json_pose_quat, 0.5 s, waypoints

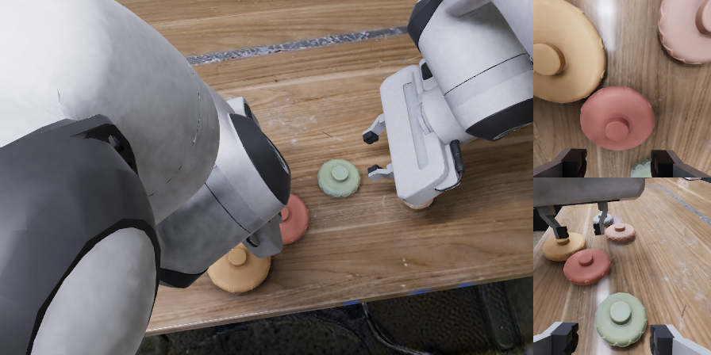R 480 -193 81, 6 69 -72, 99 -14 -5, 50. L 438 -33 73, 0 -39 -92, 100 -1 0, 45. Camera 83 34 797, 47 -8 -88, -17 -99 0
{"right": {"position": [0.480, -0.193, 0.081], "rotation": [0.263, -0.708, -0.599, -0.268], "gripper": 0.050}, "left": {"position": [0.438, -0.033, 0.073], "rotation": [0.141, 0.695, 0.691, -0.139], "gripper": 0.045}}

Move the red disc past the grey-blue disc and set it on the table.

{"right": {"position": [0.492, -0.189, 0.062], "rotation": [0.290, -0.647, -0.644, -0.288], "gripper": 0.049}, "left": {"position": [0.439, -0.031, 0.075], "rotation": [0.133, 0.695, 0.694, -0.133], "gripper": 0.046}}
